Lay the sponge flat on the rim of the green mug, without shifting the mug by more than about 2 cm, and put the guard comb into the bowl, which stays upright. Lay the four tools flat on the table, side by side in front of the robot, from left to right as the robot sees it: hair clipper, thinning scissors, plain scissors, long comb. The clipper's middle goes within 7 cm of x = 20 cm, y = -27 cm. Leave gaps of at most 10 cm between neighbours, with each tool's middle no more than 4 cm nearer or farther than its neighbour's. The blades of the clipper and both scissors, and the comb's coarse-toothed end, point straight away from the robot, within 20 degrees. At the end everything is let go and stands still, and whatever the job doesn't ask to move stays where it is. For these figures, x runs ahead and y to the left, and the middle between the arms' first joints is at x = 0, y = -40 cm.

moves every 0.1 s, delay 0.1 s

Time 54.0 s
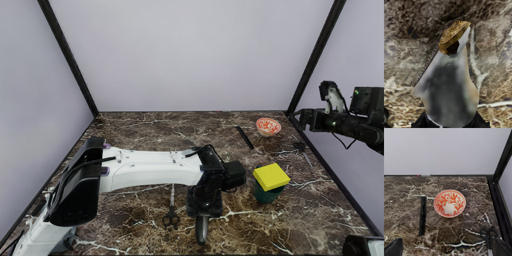C540 R599588369489544589599508508091 L507641308497600499600502494042

L467452508501499498490
L469457509501499497490
L464464511501500497490
L463474512501501497490
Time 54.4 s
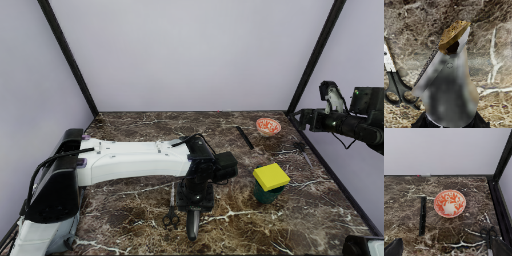C540 R599588369489544589599508508091 L500633310497600498600503497042

L455483511
L456483513501501496490
L471481513503502493490
L473480514503502492490
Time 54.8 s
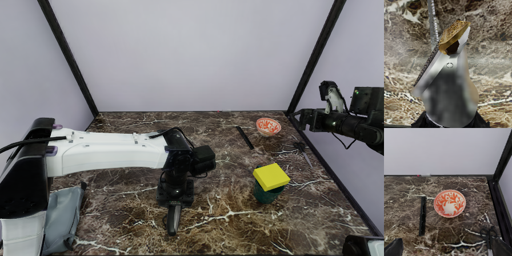C540 R599588369489544589599508508091 L484632312493600496600507499042

L472482514503502493490
L468486513503502494490
L463488514502502495490
L463490514503502495490
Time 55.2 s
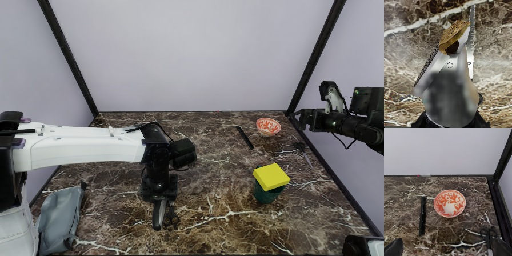C540 R599588369489544589599508508091 L474631315495600496600505500042

L472490512503503495490
L477497511503503495490
L482502510503503495490
L488503508503503495490
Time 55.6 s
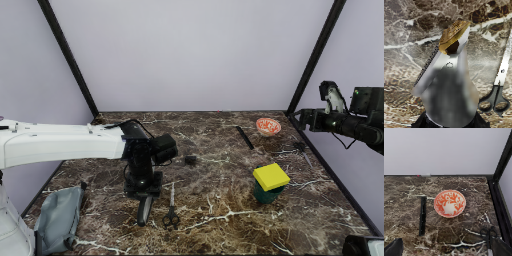C540 R599588369489544589599508508091 L463632318495600496600505501042

L494505507503503495490
L502505507504503495490
L505502506504503495490
L505503506503502495490
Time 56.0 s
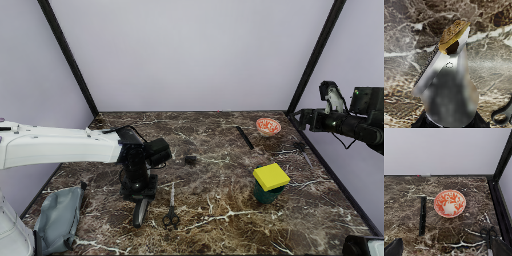C540 R599588369489544589599508508091 L459637318496600496600504500042

L505503506503502496490
L503503505502502496490
L503504504502502497490
L502504504502502497490
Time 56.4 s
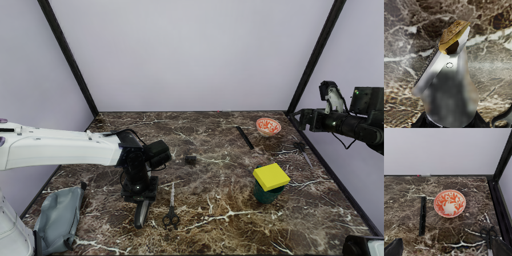C540 R599588369489544589599508508091 L460639318497600497600503500042

L502503504501502498490
L502503504
L503504504
L502505504
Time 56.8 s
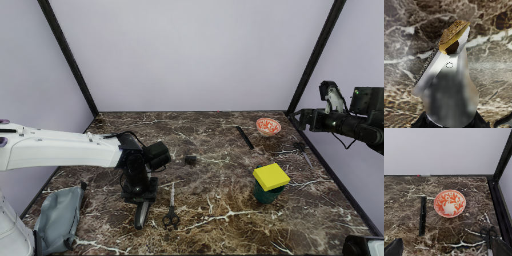C540 R599588369489544589599508508091 L460640319498600498600502500042

L501506503
L500504502
L500502502
L500501503
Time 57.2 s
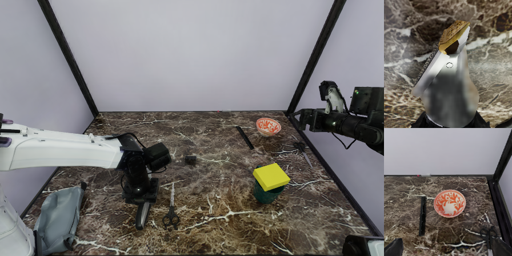C540 R599588369489544589599508508091 L460642319498600498600502500042

L501501503
L500501503
L500500502
hold
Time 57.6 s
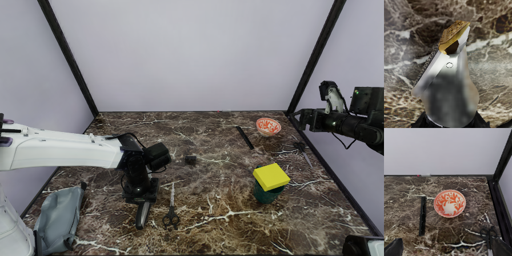C540 R599588369489544589599508508091 L460642319499600498600501499042

hold
hold
hold
L501500500500499499523
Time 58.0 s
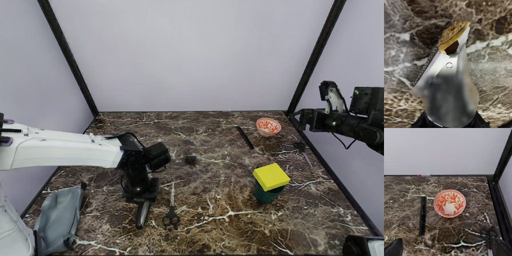C540 R599588369489544589599508508091 L460642319499600498600501498042

L501500500500499499523
L501500500500499499520
hold
hold
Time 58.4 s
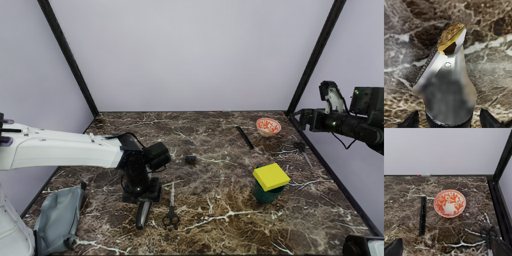C540 R599588369489544589599508508091 L460642320499600499600501498063

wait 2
R493500506497500500500 L499492499
R487501513493499500500 L499484499
R478502522488498499500 L500470499
R471502528485498499500 L501457501
R470505527484499499495 L501444502501502499500
R473510523483500499495 L499439500501504499500
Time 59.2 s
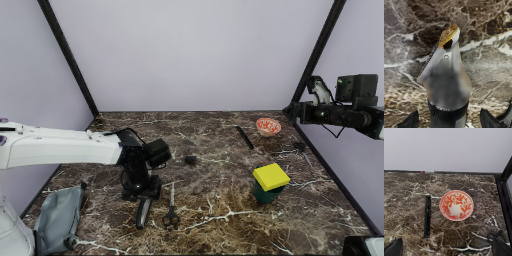C540 R592587376486552585599507512091 L461637320499600499600501498063

R481511515485501499500 L494449497500505501500
R483512513486502499491 L483455499499509502500
R483513512486501499491 L473458501498513503500
R482511513487501499494 L469459504499515502500
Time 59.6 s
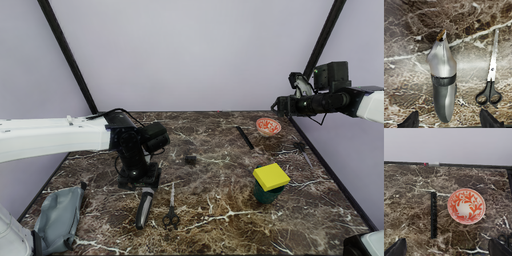C540 R585590384486562577599508512081 L461624322501600500600499494063

R481514513487500498492 L464462508500518501500
R481516512486500498492 L460468509500520500500
R481516511487500498494 L458475510499521501500
R481518512486500497491 L457480512499522501500
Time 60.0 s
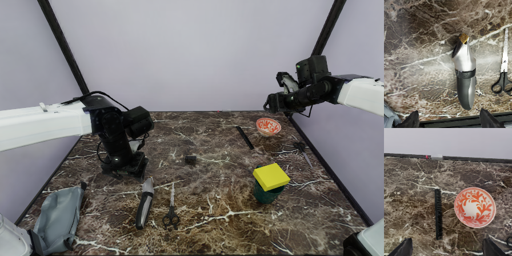C540 R579593390485570570599508513071 L450615326500600500599500483063

R481522511485500497492 L458484512500523500500
R483520508486500497495 L464487510500522500500
R483527508485499496491 L466489508501521499500
R482532508483499495491 L467492506500521500500
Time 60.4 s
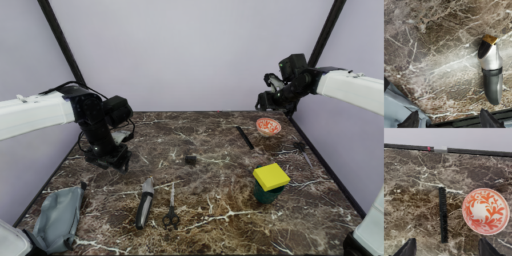C540 R574598396486578561599507514062 L438612332500600500595500469063

R481538509481498494489 L477494502499517500500
R482545508479498494494 L486495498499512500500
R488537499483498495500 L496495494499509500500
R492538494483498494500 L500495493499507500500
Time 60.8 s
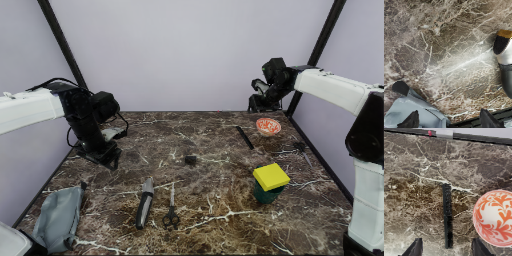C540 R568608402487586549599506516050 L430612335500600500591500459063

R494534492484498494500 L500495493499505500500
R493530496486497494500 L500495493499504500500
R494532494486497494500 L500495493
R496531489486497494500 L501496495
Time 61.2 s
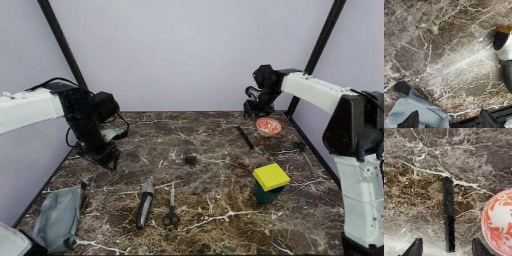C540 R566617404489592539599505516050 L430612335499600499590500456063

R498525489488496494500 L502498497
R498518490490496495500
R498514490492496495500
R498513490492497495500
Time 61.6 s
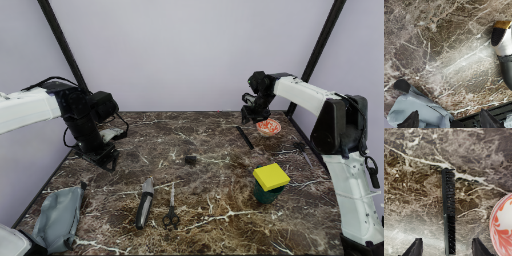C540 R566624403491595531598503517050 L430611333500600499589500454063

R498513490493497495500
R497514491493497496500
R498515490493496496500
R498513491493497496500
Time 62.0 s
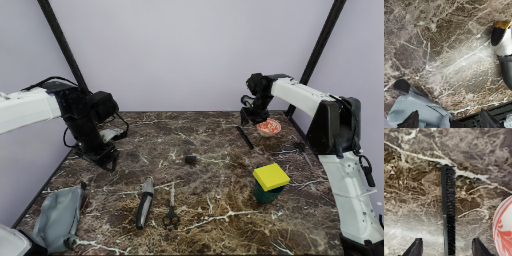C540 R566627403493596527598502518050 L430611333500600499589500454063

R498509492494497496500
R498506492495497497500
R498505491496497497500
R498504490496497497500
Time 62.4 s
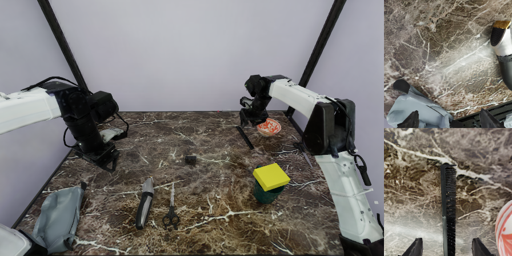C540 R566628403493597525598502518050 L430611333500600499589500454063

R498504490496498497500
R498504491496498497500
R499503494497499498500
R501502498
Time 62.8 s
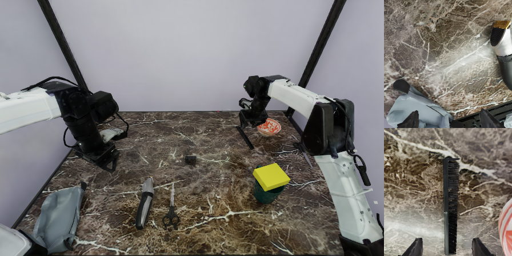C540 R565629401495597522598501520050 L430611333500600499589500454063

R502502500
R502500501
R501499502
R501499502
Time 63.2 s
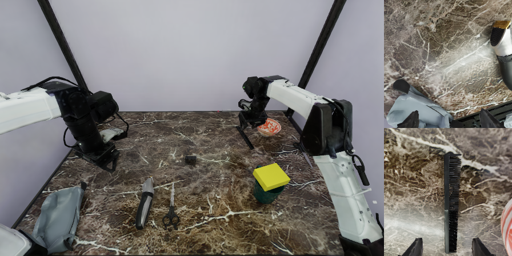C540 R565630400496598521598500521050 L430611333500600499589500454063

R501500502
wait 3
R501509503
R500518506502501500500
R499526507
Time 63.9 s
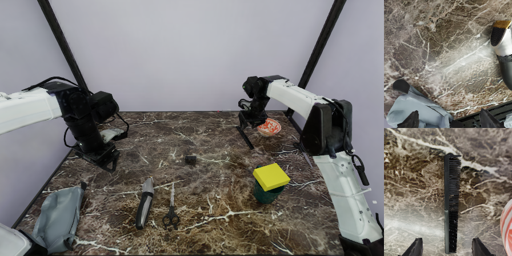C540 R565630401495598521598500521050 L430611333500600499589500454063

R499532506
R500521506
R500518506503502501500
R500517505
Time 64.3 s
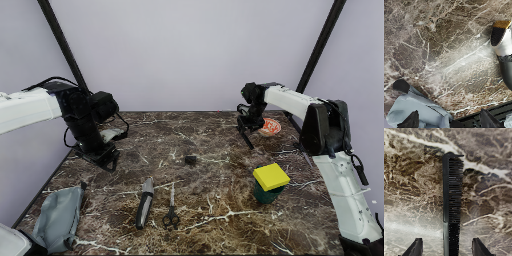C540 R565637402496598522598500521050 L430611333500600499589500454063

R500515503
R500511503
R500511503
R501512500
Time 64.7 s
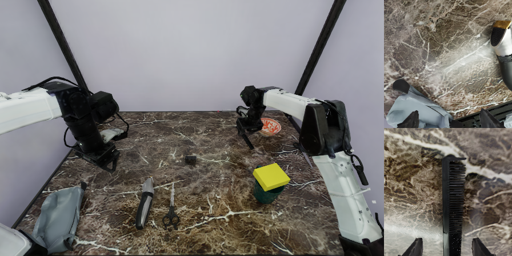C540 R565641403495597523598500521050 L430611333500600499589500454063

R501511500
R501511500
R501512499
R501512499
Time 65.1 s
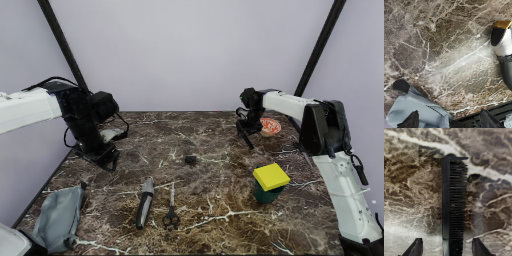C540 R565643403495597523598500521050 L430611333500600499589500454063

R501511499
R502510499
R502509498
R502509498
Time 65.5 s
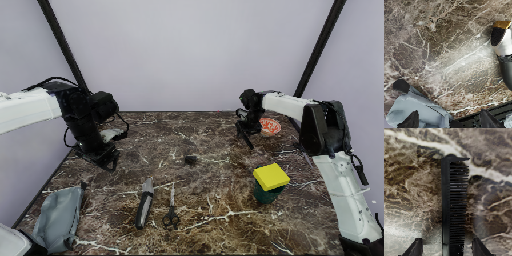C540 R564644403495597524598500521050 L430611333500600499589500454063

R502508498
R501507498
R501507498
R502507497
R502507497
R502507497
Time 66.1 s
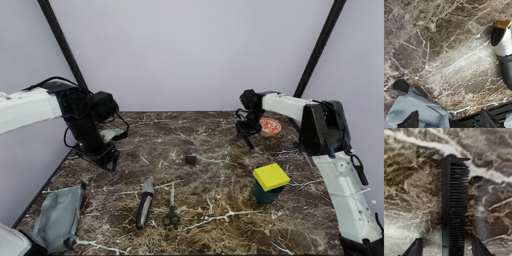C540 R564645403495597524598500521050 L430611333500600499589500454063

R501507497
R501506497
R501506497
R501506497
R502506497
R501504497498501500492
R501501497498500500492
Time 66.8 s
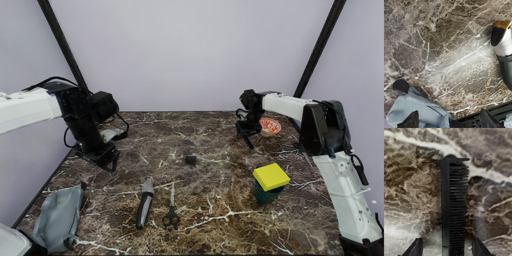C540 R564645404495597525598500520049 L430611333500600499589500454063

R501501497498500499460
R502501496498500499460
R502501496498500499471
R503501496498500499479
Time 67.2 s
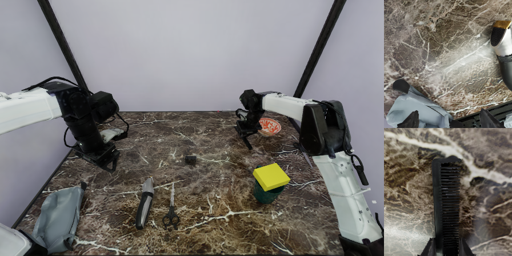C540 R564645404494597525598501520022 L430611333500600499589500454063

R502501496498500499479
R502501496498500499479
R501491496
R502482497
R500467494
R497453493500501500490
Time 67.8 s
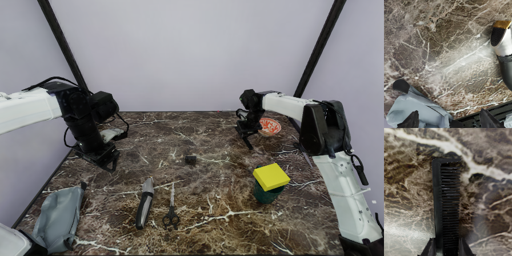C540 R565644402495597522598500520022 L430611333500600499589500454063

R490450485502502500490
R485450476503503501490
R483455476504503501490
R477454470506502502490
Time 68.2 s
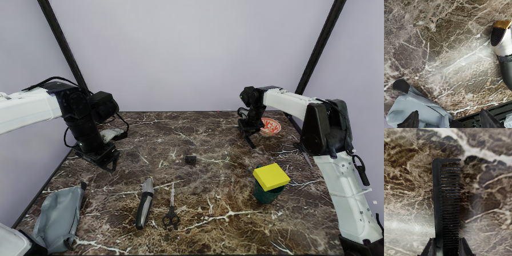C540 R565639397499598518598498518022 L430611333500600499589500454063

R475456470508503503490
R481464479507503503490
R478467480509503504490
R476470480510504505490
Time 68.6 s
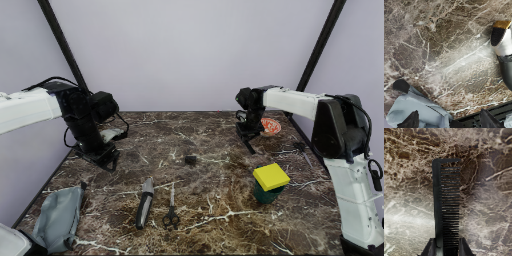C540 R559634386500599516599497517022 L430611333500600499589500454063

R480474479508503504490
R476471477509503504490
R473469479510503505490
R474473472509504505490
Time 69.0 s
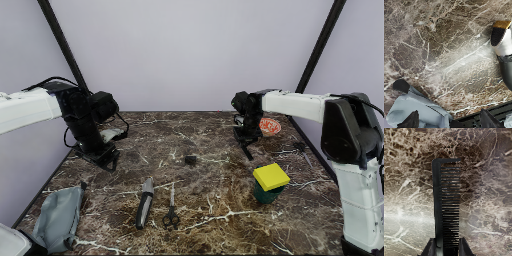C540 R555634377501599516599496515022 L430611333500600499589500454063

R472473468509504505490
R471473468509505505490
R472474468509505505490
R478475480508505505490
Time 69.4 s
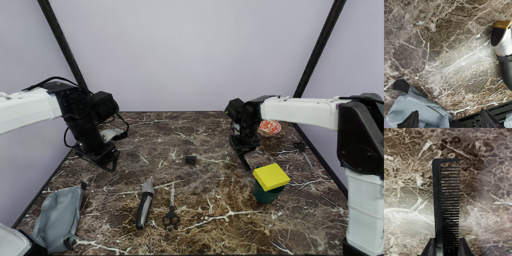C540 R548633364502599517599496513022 L430611333500600499589500454063

R479477479508505505490
R479478476508506505490
R476480467507505504490
R478478475507504505490
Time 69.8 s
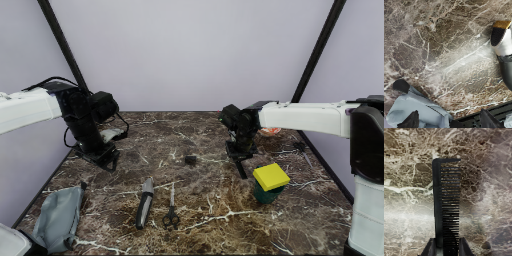C540 R543633355503598518599495510022 L430611333500600499589500454063

R477477476507504506490
R480479474506506505490
R479481467506506505490
R480481473505504505490
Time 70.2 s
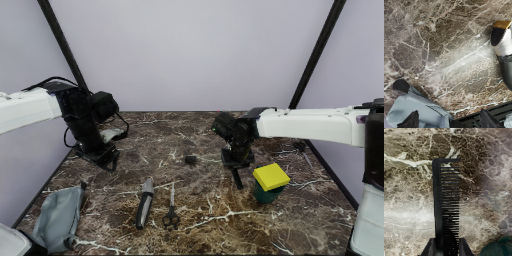C540 R538632345504598520600495508022 L430611333500600499589500454063

R480481472505504505490
R481481472505506505490
R480483464505506504490
R483483470504504504490
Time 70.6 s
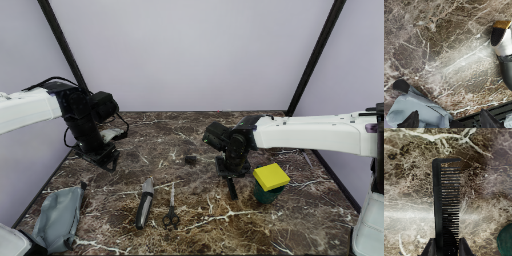C540 R531631336503598522600496505022 L430611333500600499589500454063

R485487470504505504490
R486491472504506504490
R488492475504505503490
R486497476503504504490
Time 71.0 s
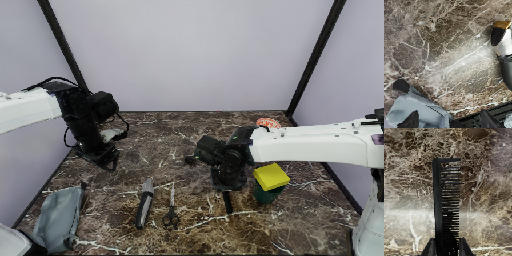C540 R527632326504597522600495503022 L430611333500600499589500454063

R488503482503505504490
R492503490503505504490
R492507495503503504490
R492509499503502504490
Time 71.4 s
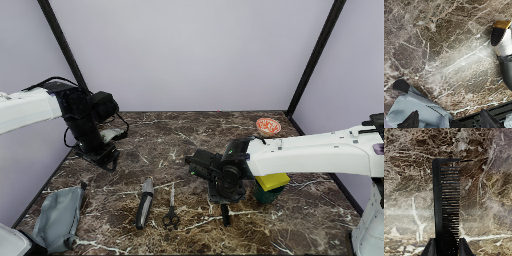C540 R525635319504597522600496500022 L430611333500600499589500454063

R493508501503502503490
R493509501503501503490
R492507501503500503490
R493505501503500503490
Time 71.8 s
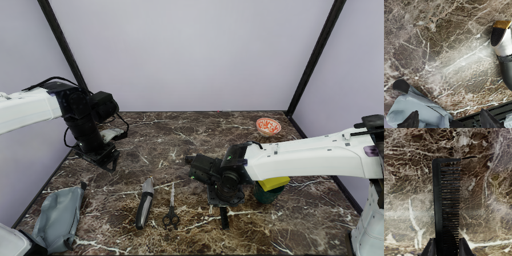C540 R525639319504597523600496498022 L430611333500600499589500454063

R493504501502500503490
R492504501502500503490
R493503500502499502490
R494503500
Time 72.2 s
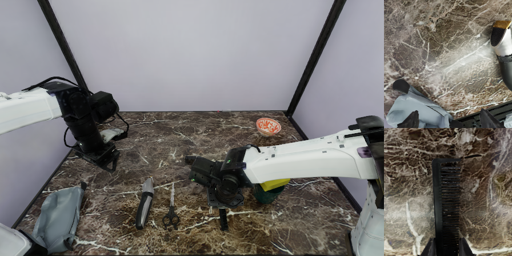C540 R524641319503597523600497498022 L430611333500600499589500454063

R494503500
R494502500502499502490
R494502500
R494500500
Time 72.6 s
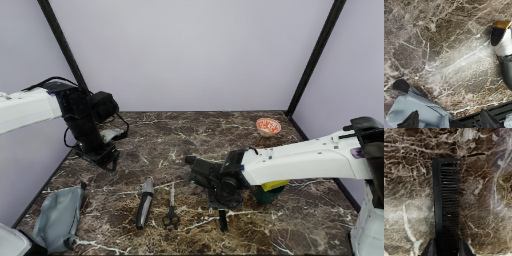C540 R524643319503597523600497498022 L430611333500600499589500454063

R494498500
R495497500
R495497500
R496497500
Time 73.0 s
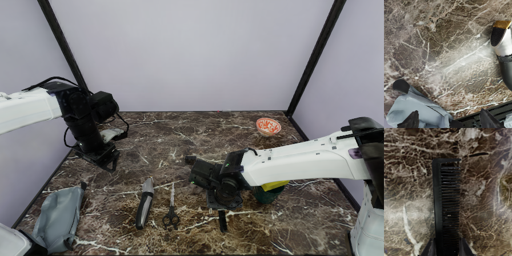C540 R524644319503597524600498498022 L430611333500600499589500454063

R497497500
R498497500
R499498500
R499498501
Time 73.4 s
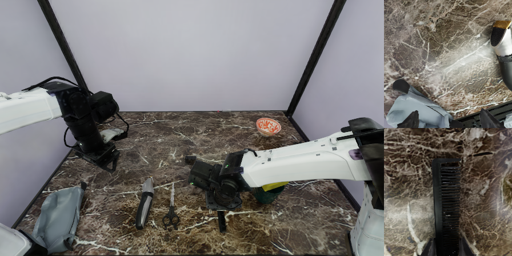C540 R523644319502597525600498499022 L430611333500600499589500454063

R499498500
R499498500
R499498500
R500498500
R499498500
hold
R500498500
R500498500
R500498501500501501519
R500498500500500501519
R500498500500500501517
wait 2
